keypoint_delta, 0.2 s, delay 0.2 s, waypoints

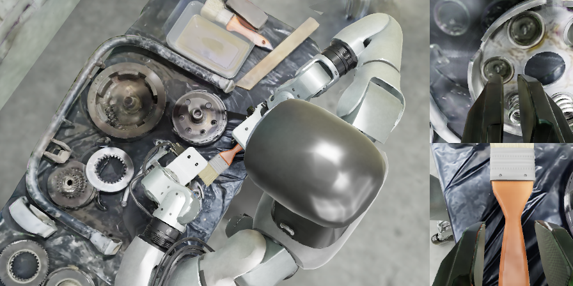R 55 901 136, -50 75 -43, -64 0 76, 32. L -93 906 44, 0 100 0, 69 0 -72, 10. Camera 930, 0 99 16, 100 0 0

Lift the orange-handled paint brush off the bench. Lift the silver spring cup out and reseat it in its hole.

R498508501499502506505502499 L500507500499500502505500496
